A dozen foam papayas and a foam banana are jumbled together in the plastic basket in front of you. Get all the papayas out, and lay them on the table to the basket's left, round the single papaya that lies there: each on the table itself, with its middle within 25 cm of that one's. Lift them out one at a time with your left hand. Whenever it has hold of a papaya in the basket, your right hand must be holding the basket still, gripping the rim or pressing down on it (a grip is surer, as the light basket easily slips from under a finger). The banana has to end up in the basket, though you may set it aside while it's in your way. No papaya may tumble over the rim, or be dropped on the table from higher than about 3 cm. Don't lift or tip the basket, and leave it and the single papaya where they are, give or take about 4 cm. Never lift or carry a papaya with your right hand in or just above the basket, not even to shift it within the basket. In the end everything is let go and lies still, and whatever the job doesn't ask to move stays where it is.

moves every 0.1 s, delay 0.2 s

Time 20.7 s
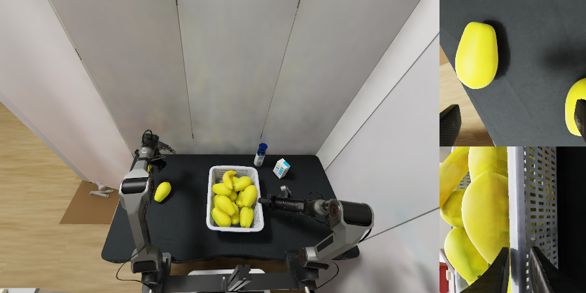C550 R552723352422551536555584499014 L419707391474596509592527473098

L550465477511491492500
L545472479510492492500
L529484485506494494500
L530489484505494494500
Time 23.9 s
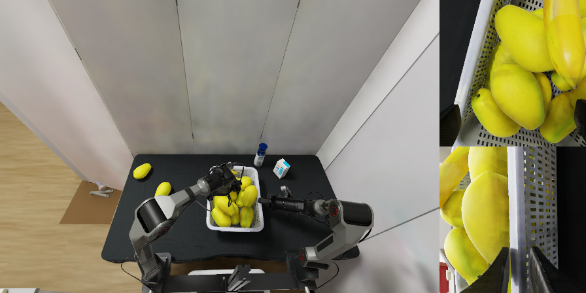C550 R552723352422551536555584499014 L507701351501598518594493533098

L515500496500498496500
L512500497500499497500
L509500498500499497500
L507500498
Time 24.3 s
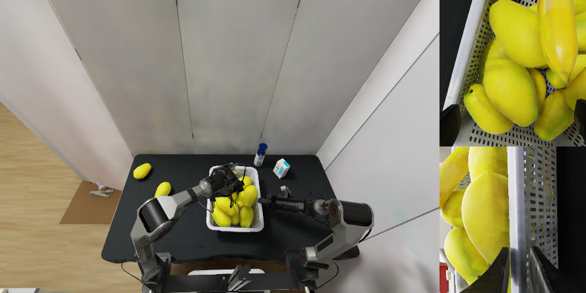C550 R552723352422551536555584499014 L509701350502598519593492535098

L507500498
L507500498
L507500498
L505500498
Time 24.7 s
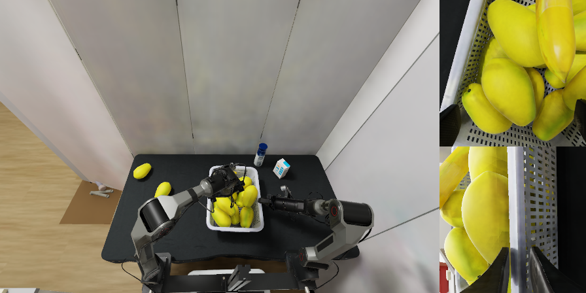C550 R552723352422551536555584499014 L509701350502598519593491535098

L504500499
hold
hold
hold
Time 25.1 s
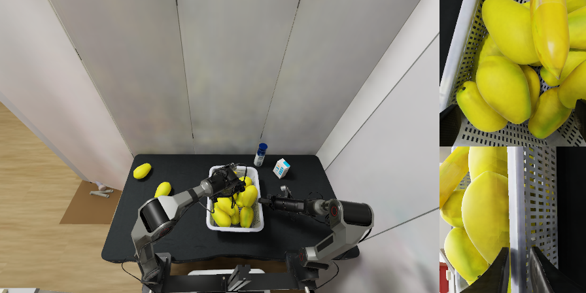C550 R552723352422551536555584499014 L511701350504598519593489535098

hold
L498509500498497504496
L496518500496493507500
L493531500494494510500
L489538500493496512500
L487539501493498512500
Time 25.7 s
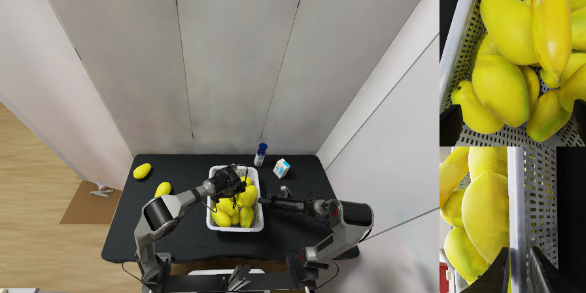C550 R552723352422551536555584499014 L512708350499599515591495540095

L487536502493499511500
L487533502494499510500
L488524502495499508500
L490515502497500506500
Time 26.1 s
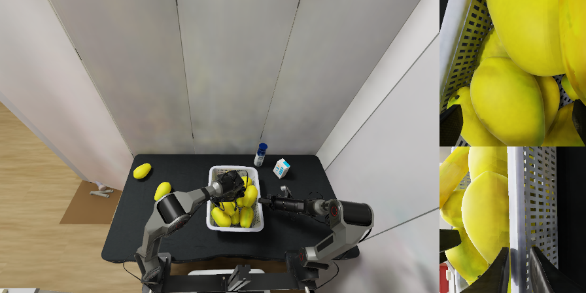C550 R552723352422551536555584499014 L510719350490599508591506541095

L492507502498500504500
L494502501
L494500501
L494500501
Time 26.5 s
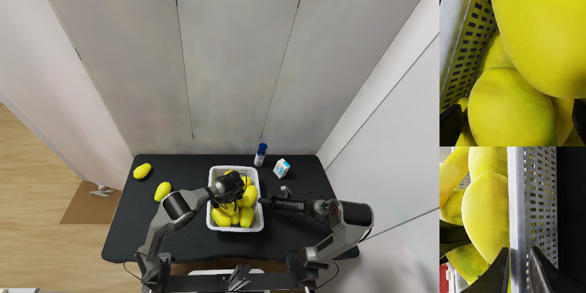C550 R552723352422551536555584499014 L509723350486599505590510542095

L494500501499500502460
L494500501500500502460
L495500501500500502465
L496500501500501501478
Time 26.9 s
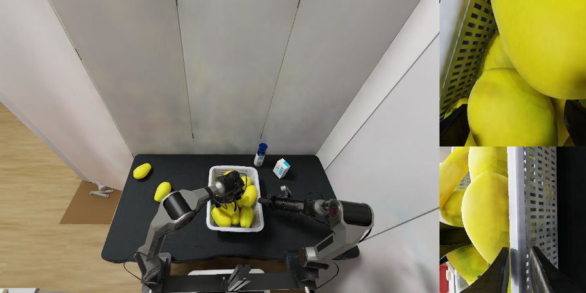C550 R552723352422551536555584499014 L508723350486599505590511542068

L496500501500500501478
L497500500500500501478
L499492499501500499490
L501483499503500497490
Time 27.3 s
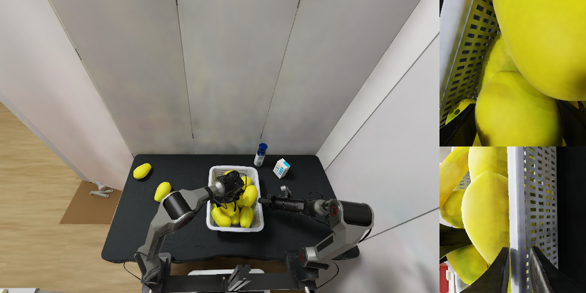C550 R552723352422551536555584499014 L508723350485599505590511542068

L501467499505500494490
L501453500508500491490
L490447503510500490490
L479448505511500490490
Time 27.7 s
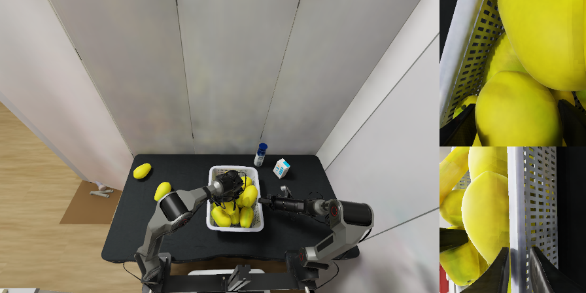C550 R552723352422551536555584499014 L508716351490599509591506542068

L475460506509500492490
L476470508507500494490
L487483506505501496490
L496491504503501497490
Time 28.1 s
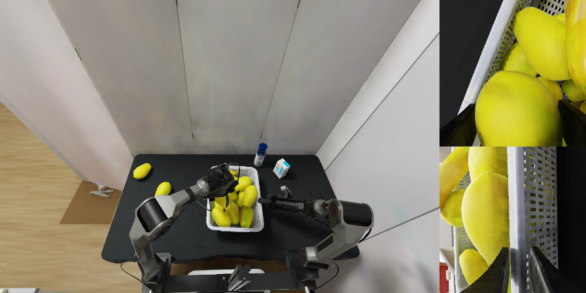C550 R552723352422551536555584499014 L499701352497598518590495543068

L502496502502501497490
L504497502502501497490
L504497502502501497490
L504496502502501497490
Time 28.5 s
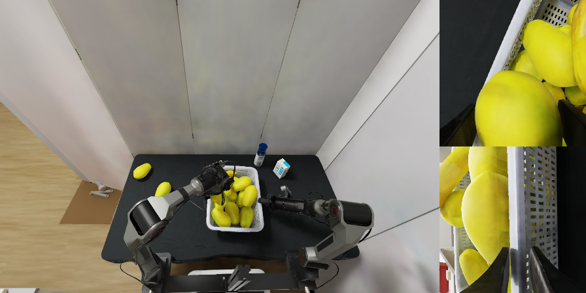C550 R552723352422551536555584499014 L498700352497598519590495543068

L504497501502501498490
L502498501
hold
hold
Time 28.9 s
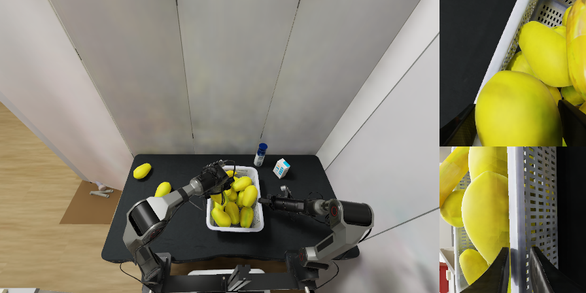C550 R552723352422551536555584499014 L498700353499598521590492542068

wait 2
L492503506499503501490
L483506513498506503490
L474509521497510504490
L469511524496511505490
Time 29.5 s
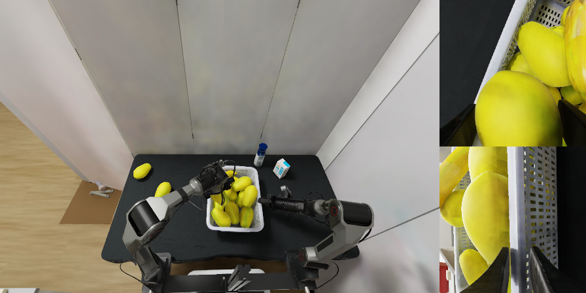C550 R552723352422551536555584499014 L497700354498598521592493539068

L469513523496512505490
L469515524495512504490
L469517524495512504490
L470517524495512503490
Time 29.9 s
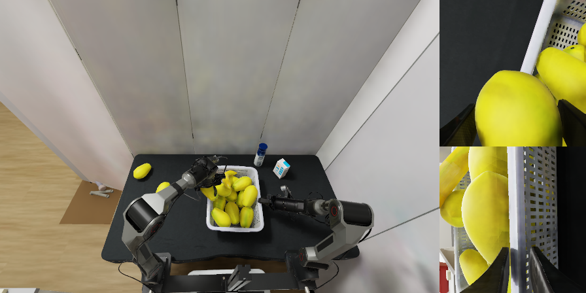C550 R552723352422551536555584499014 L484703364495598518597500526068

L470517524495512503490
L470516524495513502490
L471515524495513502490
L472514527496513501490
